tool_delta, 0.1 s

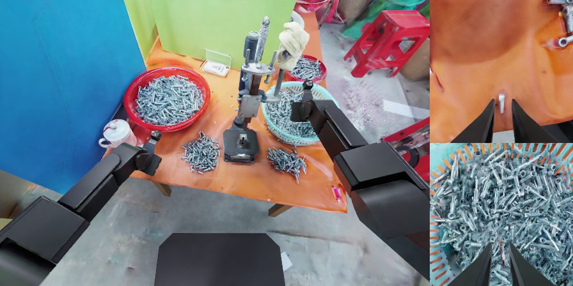R 317 589 468, 0 83 55, 100 0 -1, 20. L -221 647 278, 10 96 25, 91 1 -41, 20. Base. Camera 674, 0 87 50, 100 0 0

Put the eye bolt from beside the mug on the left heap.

R500500500500500500501 L500501504500501499501 B500500500
